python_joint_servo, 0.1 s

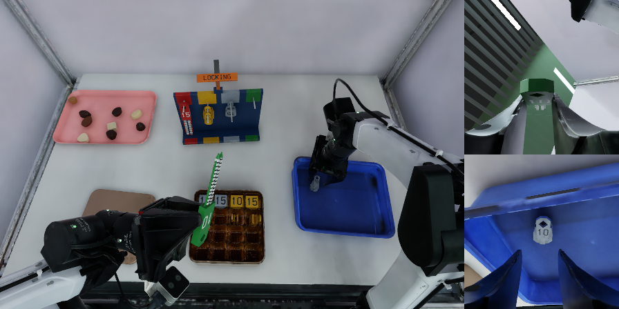R joints 5 109 75 -48 0 24, 345 -260 53, 14 1 -99, -30 -95 -5, 33. L joints -45 67 23 79 53 104, 129 21 379, -21 -91 35, 61 -41 -68, 26. Camera 27 -23 737, 49 1 -87, 1 -100 0
right.servo_j([0.088, 1.904, 1.313, -0.845, 0.001, 0.414])
right.gripper.move(0.033)
left.servo_j([-0.785, 1.171, 0.398, 1.383, 0.929, 1.811])
left.gripper.move(0.026)

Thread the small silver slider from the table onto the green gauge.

right.servo_j([0.098, 1.917, 1.352, -0.919, 0.037, 0.455])
right.gripper.move(0.032)
left.gripper.move(0.000)
